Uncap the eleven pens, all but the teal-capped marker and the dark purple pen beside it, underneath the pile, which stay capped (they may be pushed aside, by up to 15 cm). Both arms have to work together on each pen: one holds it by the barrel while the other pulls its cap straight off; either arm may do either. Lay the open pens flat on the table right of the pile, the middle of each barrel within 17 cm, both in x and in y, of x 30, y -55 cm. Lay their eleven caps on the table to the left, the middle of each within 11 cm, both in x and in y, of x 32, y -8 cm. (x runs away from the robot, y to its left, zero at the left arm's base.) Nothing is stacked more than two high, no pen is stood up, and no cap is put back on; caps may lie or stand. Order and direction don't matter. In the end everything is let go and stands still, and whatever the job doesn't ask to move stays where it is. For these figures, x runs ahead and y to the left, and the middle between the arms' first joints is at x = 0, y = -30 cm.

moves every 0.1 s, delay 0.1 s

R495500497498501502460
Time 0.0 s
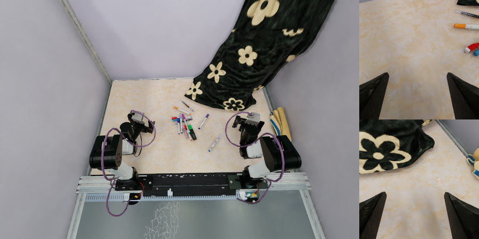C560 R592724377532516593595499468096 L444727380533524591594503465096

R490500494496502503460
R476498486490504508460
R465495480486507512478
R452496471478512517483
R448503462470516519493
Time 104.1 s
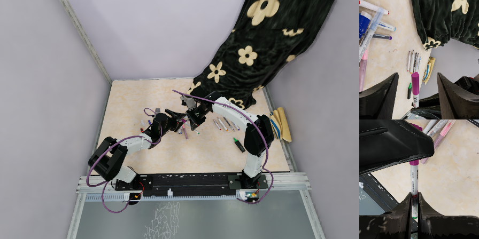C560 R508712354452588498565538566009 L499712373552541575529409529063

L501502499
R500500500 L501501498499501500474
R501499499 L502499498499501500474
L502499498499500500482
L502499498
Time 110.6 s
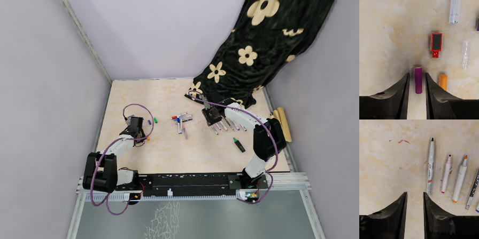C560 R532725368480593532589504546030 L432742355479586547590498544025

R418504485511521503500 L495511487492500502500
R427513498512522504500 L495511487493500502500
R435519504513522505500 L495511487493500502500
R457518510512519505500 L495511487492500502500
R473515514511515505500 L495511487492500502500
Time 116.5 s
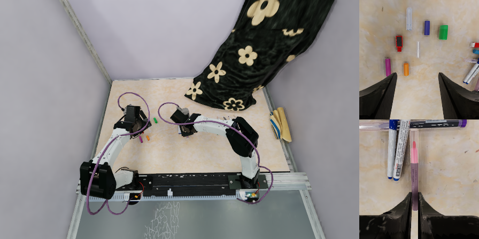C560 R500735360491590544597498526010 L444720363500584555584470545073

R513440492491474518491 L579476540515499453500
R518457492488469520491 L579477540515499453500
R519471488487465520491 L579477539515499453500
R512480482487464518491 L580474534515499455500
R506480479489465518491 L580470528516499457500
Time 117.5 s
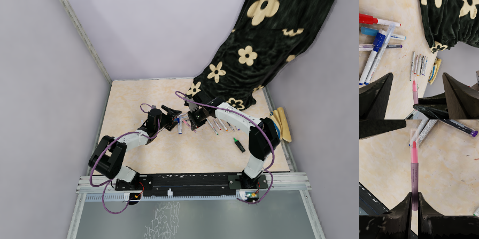C560 R508717357451586511571533562010 L493715376553546572534411532081

R498482494500494507491 L518490488503497495480
R499482496500496507491 L510489495503497496486
R499482496500496506491 L505489499503497497500
R500482496501496506491 L502489502503498497500
R500482496501496506491 L502489501503499497500
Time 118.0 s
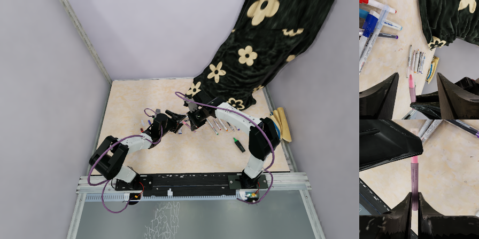C560 R508716356449586509569534563010 L498715373552544574531410532062

R500482496501497506491 L503489500503500497500
R499482496501497506491 L503489499502501497500
R499482496501497506491 L503490499502501497500
R500483496501497506491 L504490499502501497500
R500483496501497506491 L504490499502501497500
R499483496501497506491 L504490499502501497500
R499483496500497506491 L504490499502501498500
R499483496500497506491 L504490499502501498500
R499483496500497506491 L504490499502501498500
R500483496500497506491 L503490499502501498500
R500483496500497506491 L503491499502501498500
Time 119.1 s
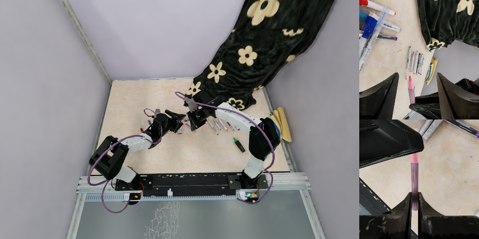C560 R508716356449585509569535564010 L498715373551543574530410532062

R500484497501497505491 L503491499502501498500
R499486497501497504491 L503493499
R499488497501497504491 L503493499
R499488497501497504491 L503493499
R499488497501497504491 L502493500
R499488497501497504491 L502493500
R499488497501497504491 L502494499
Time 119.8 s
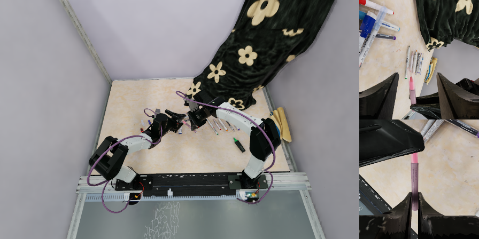C560 R508715356447585509568536564010 L498714373552543574530410531062

R499489498501498503491 L502493499
R500492499 L502493500
R500497500 L502493500
L502494499
L502494499
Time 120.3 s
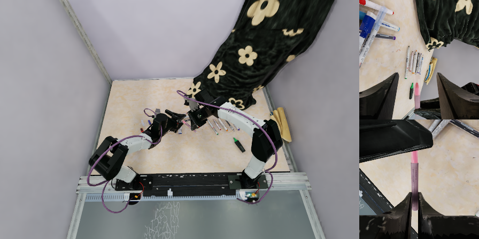C560 R508712355445583508566537566010 L498714373552543574530410531062

L502494499
L502494499502501498460
R500500501 L502494499502501498460
L502495499501501498460
L502497499501501499476
R502501498 L497497503500501499481
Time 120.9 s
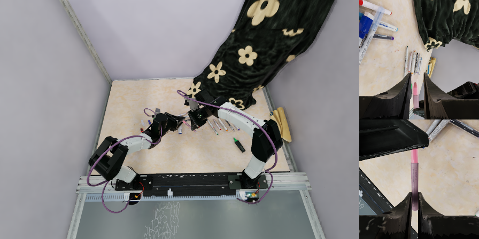C560 R508712355445583508566537566010 L498714373552542575529409531012

R505501495 L493495509501501499489
R510501489 L485495517501501499489
R516502484 L479495523501501499489
R522503478 L472496531
R528505473497500497491 L465498538501496501490
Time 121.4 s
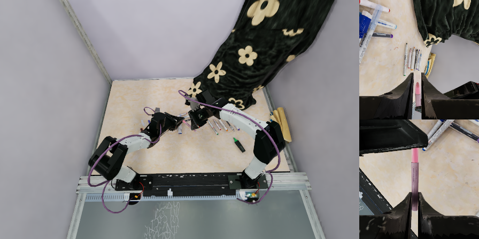C560 R508710355441580512564537567010 L498713373558540571528408528012

R535509466494500494491 L454504542499493508490
R538512462492500492491 L445510541497492515490
R532517484498504491491 L460510514493501524490
R532522504502508489491 L469513494489506532490
R535531527506514485491 L469518480485508538490
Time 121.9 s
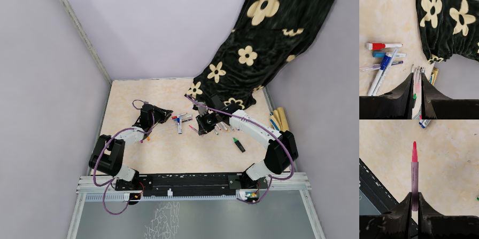C560 R520711347445583512567535565010 L480715385545551573539415535012

R537536542509518481491 L462519476484507542490
R537538553513520480491 L457522474483506544490
R536542557513521479491 L453525472482505546490
R533548550511519480491 L451525470481505547490
R529550544510517483491 L452523470481505547490
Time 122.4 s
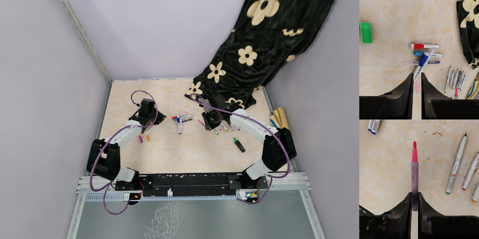C560 R530720361463588530582516555010 L469719378523575562570443543012

R521549531508513487491 L451525471481505547490
R515547522506510491491 L450530472480504546490
R509538515505507494491 L458540476483503537490
R505531512504506497491 L467545482487503528490
R504525510504505498491 L478538489492502518490
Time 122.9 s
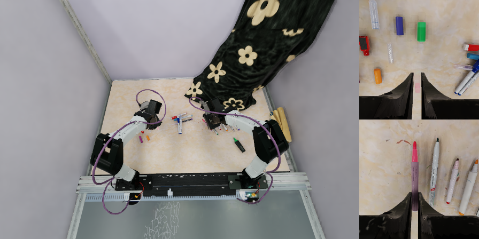C560 R535736369476589538588503548010 L456731370485588545588491546012

R504523508503505498491 L484535491495502512490
R505523505501505497491 L490527495497501508490
R506524504500505497491 L494522498499501506490
R506524503500505497491 L495520499498501505490
R506524501500504497491 L495521497497501505490
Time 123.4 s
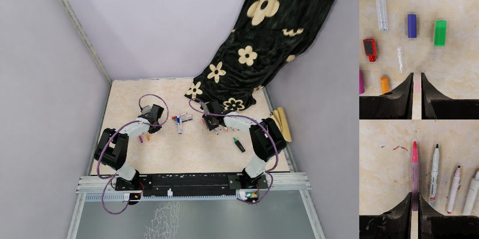C560 R535739370476588540588503547010 L453740368480588543589498545012

R506520501500504497491 L494516496497501504490
R506517501500504497491 L494512495497501504490
R507517500499504496491 L494511495497501504490
R507516499498504496491 L494510495497501504490
R507516498498504496491 L494510495497501504490
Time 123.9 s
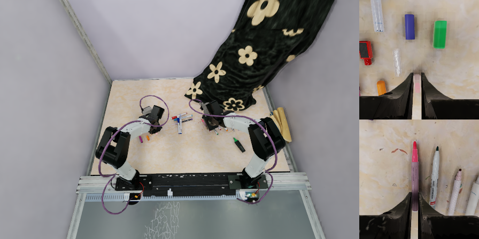C560 R534740371475587542588503547010 L453742369480588543589499545012

R508516498498505496491 L494510495497501504490
R508516498498504496491 L494510494497501504490
R508516498498504496491 L493511494497500504490
R508516498498504496491 L493510495497500504490
R508516498498504496491 L493510494497500504490
R508516498498504496491 L493510494497500504490
R508516498498505496491 L493511494497500504490
R508516498498505496491 L493510494497500504490
R508516498498504496491 L494510494497500504490
R508516498498504496491 L494510494497500504490
R508516498498504496491 L494510495497500504490
R508516498498504496491 L493510495497500504490
R508516498498504496491 L493510494497500504490
R508516497498504496491 L493511494497500504490
R508514495497504496491 L493511494497500504490
R508512493496503496491 L493510494497500504490
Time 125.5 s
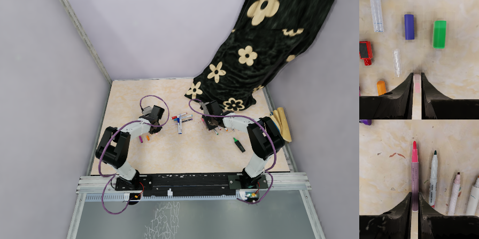C560 R534741372476587543589502546010 L453742369480588543589499545012

R508512493496502496491 L494510494497500504490
R508512493496502496491 L493510494497500504490
R504506496498500498514 L496503497498500502514
R500500500500499500514 L498496499499499500514
R500500499500499499513 L498496499499499500513
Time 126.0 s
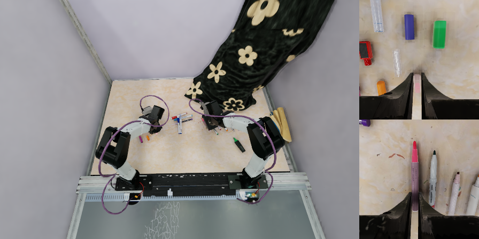C560 R534741373476587544589502545016 L453742369480588544589499545018

L497497498
R501479499 L497474498
R501457499 L497452498
R487441500500504499500 L500433502502497494500
R471426505502508501500 L503424507506495488500
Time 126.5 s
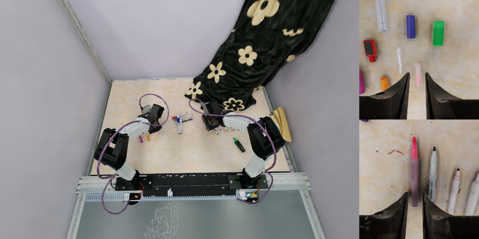C560 R535738372479589540590502544023 L454732370481587546589496545025

R445440508504517502514 L503445505509491479540
R426463503502524502514 L504468504509489473540
R420492499499530501510 L506484506511487468540
R424510499497534499500 L511491510513487464519
R441518501498533499500 L516489515516488462514
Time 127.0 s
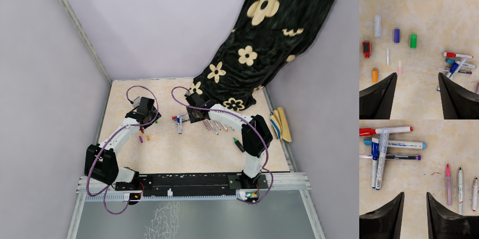C560 R509725376484586548596503528036 L455716374497581559579466551073

R452515504501530500500 L518482521520487460500
R473511503503522501500 L519477524522487460500
R487509503503516500500 L519473526523487459500
R497500501503509500500 L517472526523488462500
R497493502503505501500 L514471525522489465500
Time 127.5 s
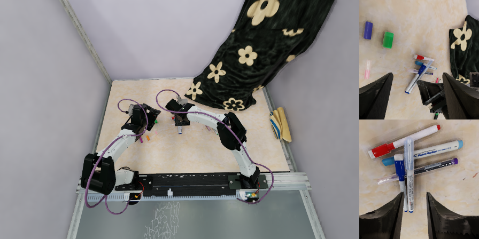C560 R494736377499588547600501501036 L459714378516563576547428551081

R496489501503503501500 L511473521518491472500
R496489501503502500500 L508474517515493478500
R496489501503501500500 L505480513510496485500
R497489501 L503490508505498491500
R496489501 L501497505502500495500
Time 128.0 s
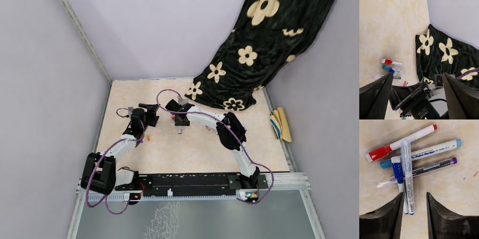C560 R494736377500588548600502497036 L461707384521542588519410538081

R496489501 L501503502
R496489500 L501505501
R496489501 L501507501
R496489500 L501508500
R496489500 L501508501
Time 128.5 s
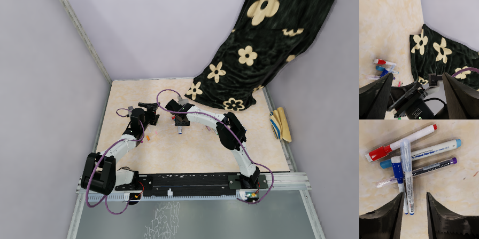C560 R494736377500588548600502497036 L462705385522539590517408536081

R496489501 L501508500
R496489501 L500508500
R496489501 L500508500
R496489500 L500508500
R496489501 L501508500
R496490500 L500508500
R495489500 L500507500
R495490500 L500506500
R495490500 L500506501
R495490500 L499506501
R495490500 L499506501
R495490500 L499505500
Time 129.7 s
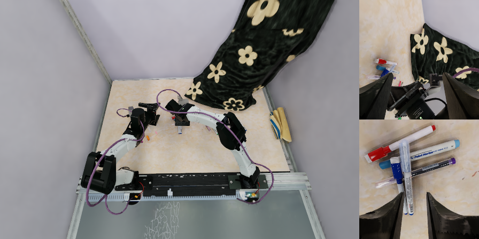C560 R495736377501588548600501497036 L462705385523539589517408536081

R495490500 L500505500
R497493500 L500505500
R500496500 L500505500
R501497500 L500505500
R501497500 L499505500
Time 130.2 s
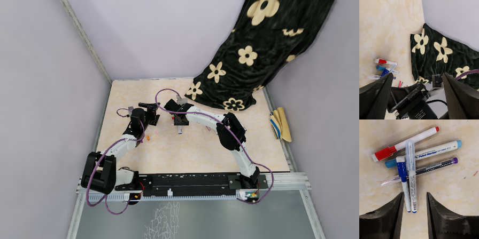C560 R493734377500587550600501498036 L462705385523539589517408536081

R501500500500500500491 L500504500
R501503500499500499491 L500503500
R501506499499500499493
R501508499
R501511499498500498500
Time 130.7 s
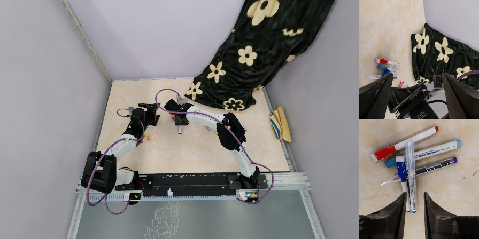C560 R493734377500587550600501498028 L462706385523540589517409537081

R502514498498500498500
R502514498498500497500
R502513498498500498500
R502513498498500498500
R502512498
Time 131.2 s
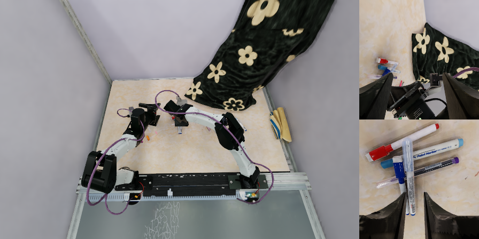C560 R494737377502588548600499498028 L462707385523540589517409537081

R502514498498500498500
R502515498498500497500
R502515498498500497500
R502515498498500497500
R502513498
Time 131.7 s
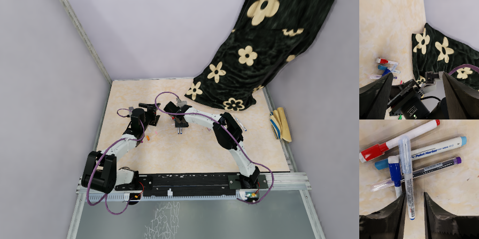C560 R494741376504588547600497498028 L462707385523540589516409537081

R502510498498500498500
R502513497
R502515497497500498500
R503517497497500497500
R504520496497500497500
R505523495496500496500
R505524494496500496500
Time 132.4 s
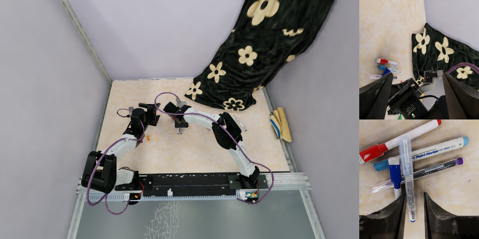C560 R494741376504588547600496498028 L462707385523540589516409537081

R506527494495500495500
R500500500500500500500
hold
hold
hold
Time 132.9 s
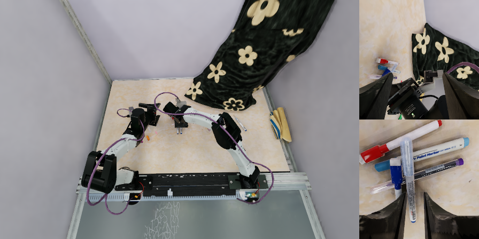C560 R494741377505588547600496498028 L462707385523540589516409537081

R501502499500500500473
R501502499500500500473
R501502499500500500484 L503500501500501500500
R501502499500500500491 L506501501500502500500
R501480499500500500491 L514502501500507500500
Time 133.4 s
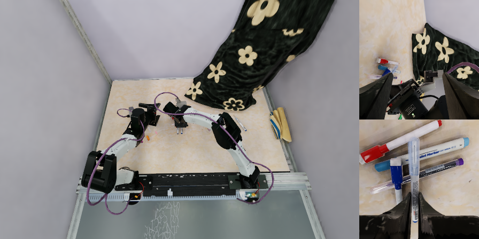C560 R494741377505588547600496498010 L462707385523541588517409538081

R501458499500500500491 L523500502501511500500
R503439495498494502491 L535499503501516500500
R504424493497489506491 L546496504503521500500
R511437482493479510491 L556491502505524500500
R516451476490470513491 L560485501507525499500
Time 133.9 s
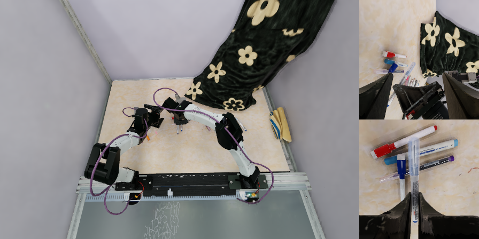C560 R494730376502589546600497502010 L470714384534546582521411541081

R518467472488463516491 L555482495508520499500
R518480473486460517491 L549482491508516499500
R511485474487458519491 L540483488507510499500
R506484472487457520491 L533484488507506499500
R503482472489459520491 L527487488506503500500
